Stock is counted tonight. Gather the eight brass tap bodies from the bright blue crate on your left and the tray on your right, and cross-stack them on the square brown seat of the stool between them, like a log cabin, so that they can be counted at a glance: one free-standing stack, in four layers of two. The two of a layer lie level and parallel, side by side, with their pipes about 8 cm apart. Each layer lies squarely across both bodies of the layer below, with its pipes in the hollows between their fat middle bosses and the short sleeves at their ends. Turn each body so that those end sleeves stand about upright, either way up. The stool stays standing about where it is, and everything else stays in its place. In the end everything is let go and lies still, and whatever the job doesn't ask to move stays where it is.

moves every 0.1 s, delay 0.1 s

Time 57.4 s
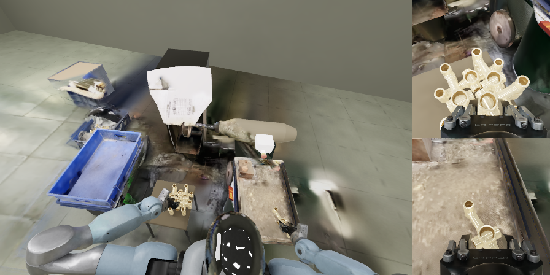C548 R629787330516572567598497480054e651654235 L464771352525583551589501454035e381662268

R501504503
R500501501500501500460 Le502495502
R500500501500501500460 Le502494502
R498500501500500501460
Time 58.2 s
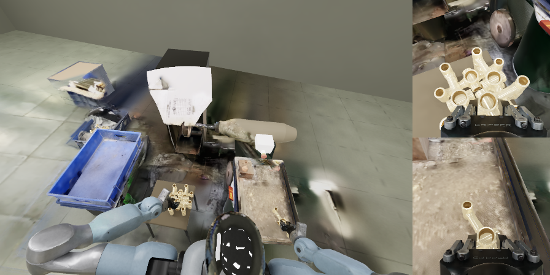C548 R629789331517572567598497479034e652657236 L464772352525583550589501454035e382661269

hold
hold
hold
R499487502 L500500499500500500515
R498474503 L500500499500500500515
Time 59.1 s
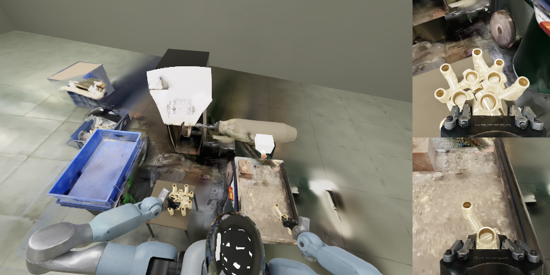C548 R626774334515574566598497481034e648649231 L463771352525583551589501454047e383657269

R444473548503489500490e520538518 L485471493500501500513
R441483548502488499490 L477467492500500500513
R437490542502488500490 L458465498501499501509
R436488541503487501490 L448465500
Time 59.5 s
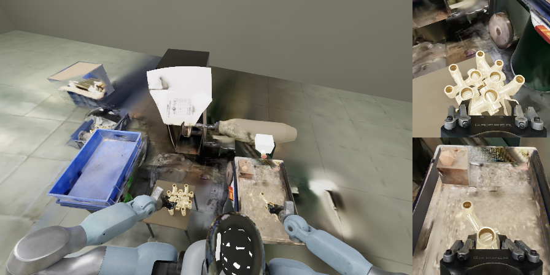C548 R603766350505574567600497496034e654668238 L457759348527583549588500453059e392638260

R435489534502486501490 L433468506501498502500
R433487531503486501490 L430471508501498502500
R432486527504486501490e486560554 L430474508
R431488524503485501490e488522564 L431474508e507497484
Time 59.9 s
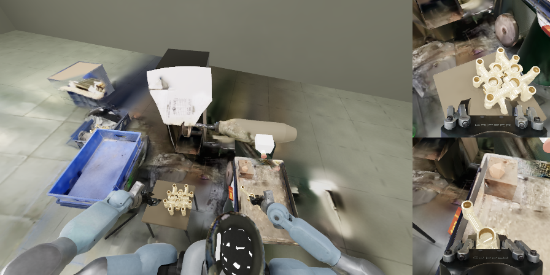C548 R575765361490574567598498517034e655704255 L434747349527583549588500452060e402626247

R433489522502484499490 L437477507e502502489
R434488522502485499490 L443479508
R433489522502485499490 L453482506
R433490522502484499490e475481567 L459485505
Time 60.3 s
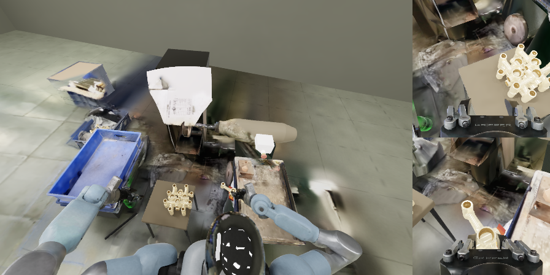C548 R545762367474573563592499540034e648708282 L411738350526583549588500453060e403626243

R433490521502485500490e470477564 L469489503
R434490522502486500490 L476492503
R433491518502486500490 L487496502
R433491515502487500490e457477551 L494499501
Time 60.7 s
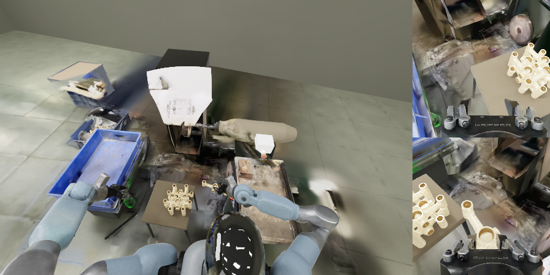C548 R516760372460573555580499560034e635702307 L400734352525583550589501454060e403626244

R435492510502488499490e456476545
R438491508502489499490
R439492501501490500490
R439492498501492501490e453487528
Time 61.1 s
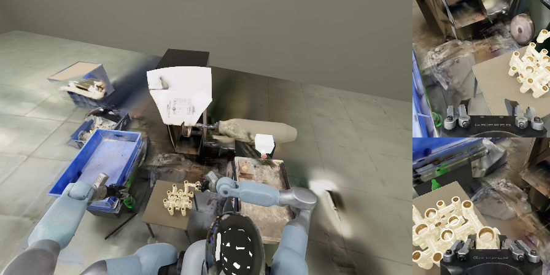C548 R489758373450573547567498574034e616696325 L400734352525583550589501454060e403626244

R442496496501493501490e454487524
R446499497502494500490
R461509499502496500490
R471515501501497501490
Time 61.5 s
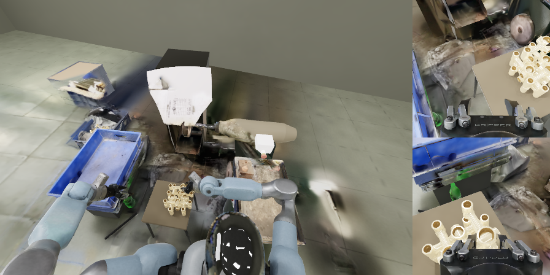C548 R466759369445573541558498581034e598693334 L400734352525583550589501454060e403626244

R487521503e485490505
R494519503e491484504
R501507506
R500499506
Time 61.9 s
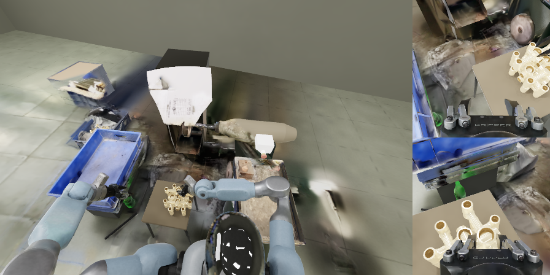C548 R461768368445573539556499583034e592691336 L400734352525583550589501454060e403626244

R498494505
R498494505
R498494504
R498494504
R498495503
R499497502
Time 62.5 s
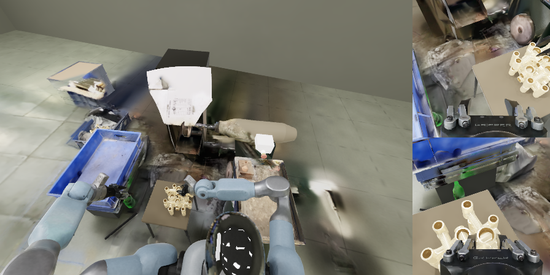C548 R461768369444573540557498582034e592691336 L400734352525583550589501454060e403626244

R499499501
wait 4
R501504503
R502509505501499499490
R503515504e496488502
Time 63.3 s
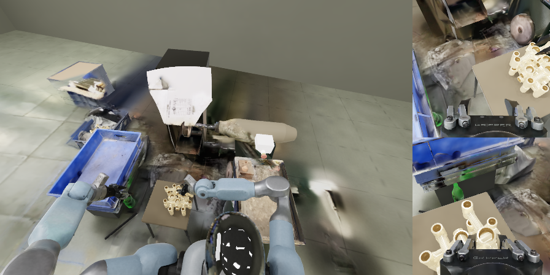C548 R460767370444572541557497582034e592690336 L400734352525583550589501454060e403626244

R503517502e494485502
R503513502
R503511502
R501507499
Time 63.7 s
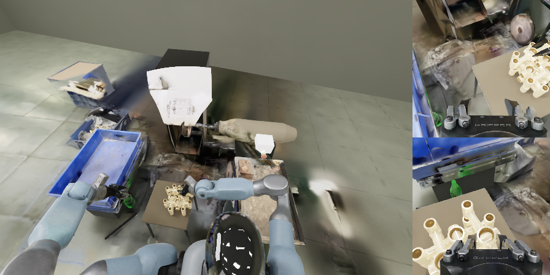C548 R461772372444572541556496583034e590687337 L400734352525583550589501454060e403626244

R500505497e498496501
R500503498e498495501
R501502499
R502502500
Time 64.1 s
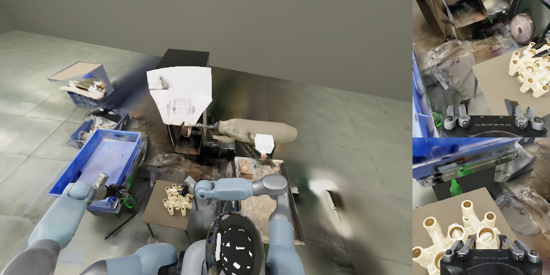C548 R461773371444572541556497583034e589687337 L400734352525583550589501454060e403626244

R501502499
R501502499
R501501500
R501501500
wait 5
R501501500500500500515
R501501500500500500515
R501501499500500500513
hold
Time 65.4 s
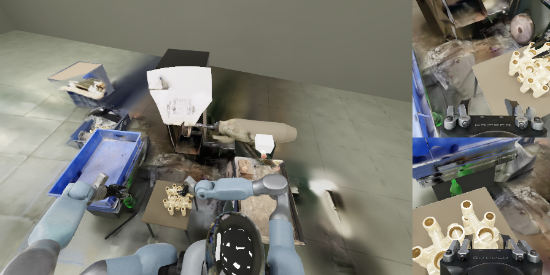C548 R461773371444572541556497583046e590687337 L400734352525583550589501454060e403626244

hold
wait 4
R504491497
R508482495
R513471494500500500512
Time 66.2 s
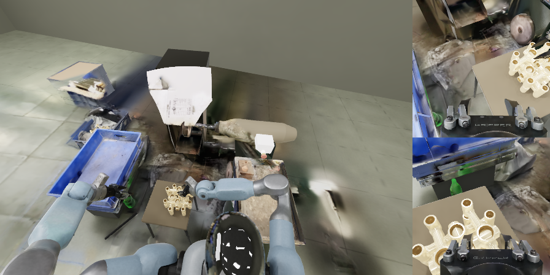C548 R463772370445573541556497582048e592685336 L400734352525583550589501454060e403626244

R517468492500500500512
R527465491501499500508e528466489
R536464489e536460483
R537469491
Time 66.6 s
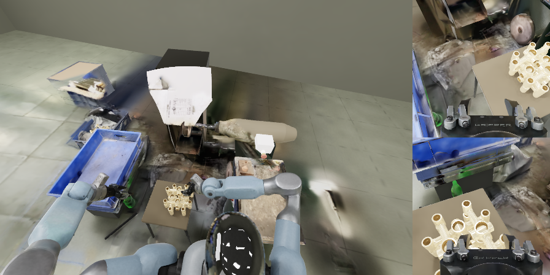C548 R472759367445573541557497582059e601676333 L400734352525583550589501454060e403626244

R533477490
R525485491
R519487495e515472485
R509492496e505476491
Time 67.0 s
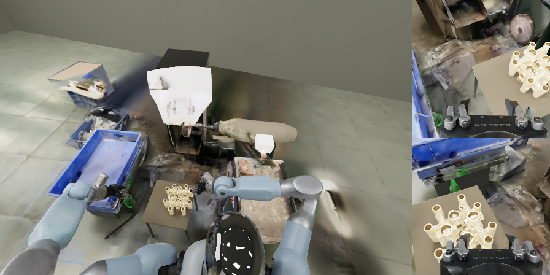C548 R485751365444573541556497583059e613668326 L400734352525583550589501454060e403626244

R505496500
hold
hold
hold
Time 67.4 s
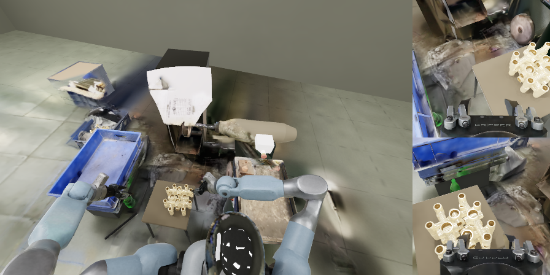C548 R487750364445573541556496583059e614663324 L400734352525583550589501454060e403626244

hold
hold
hold
hold
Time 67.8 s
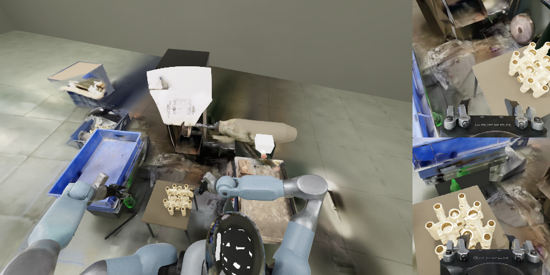C548 R487750364445573541556496583059e614663324 L400734352525583550589501454060e403626244

hold
hold
hold
hold
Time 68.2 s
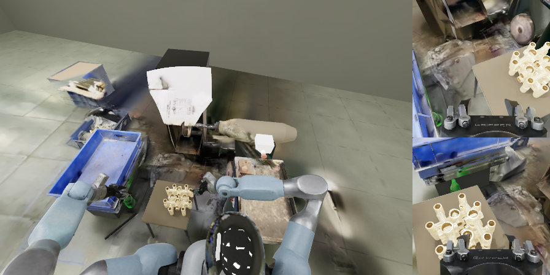C548 R487749364445573541556496583059e614663324 L400734352525583550589501454060e403626244

hold
hold
hold
hold
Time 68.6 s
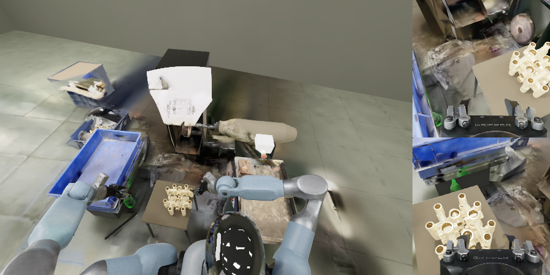C548 R487749364445573541556496583059e614663324 L400734352525583550589501454060e403626244

done
